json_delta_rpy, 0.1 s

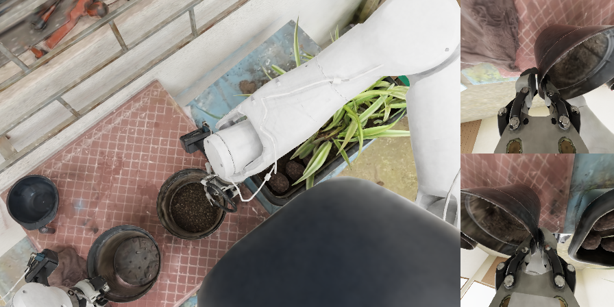R 304 -51 153, -2 21 -98, -14 -97 -20, 5. L 291 281 153, -2 -21 -98, 16 -96 21, 5. Camera 191 12 1040, 18 -14 -97, -62 -79 0

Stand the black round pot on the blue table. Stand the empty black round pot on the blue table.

{"right": {"grip": 0.00}, "left": {"position": {"x": -0.3, "y": -0.2, "z": 0.3}, "grip": 0.00}}
